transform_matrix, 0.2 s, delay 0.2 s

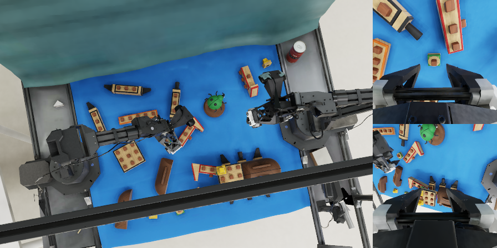R 8 -224 275, 3 33 -94, 6 -94 -33, 54. L 43 92 51, -1 1 -100, -87 -49 1, 55. Camera -193 47 1399, 20 -3 -98, -18 -98 0
right matrix: 0.998 0.058 0.028 0.008 0.046 -0.942 0.331 -0.224 0.045 -0.329 -0.943 0.275; gripper: 0.054
left matrix: 0.494 -0.869 -0.012 0.043 -0.869 -0.494 0.008 0.092 -0.013 0.007 -1.000 0.051; gripper: 0.055

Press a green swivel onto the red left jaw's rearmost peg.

right matrix: 0.997 0.064 0.032 0.009 0.051 -0.948 0.313 -0.223 0.050 -0.310 -0.949 0.270; gripper: 0.056
left matrix: 0.495 -0.869 -0.009 0.042 -0.869 -0.496 0.011 0.094 -0.014 0.002 -1.000 0.052; gripper: 0.056
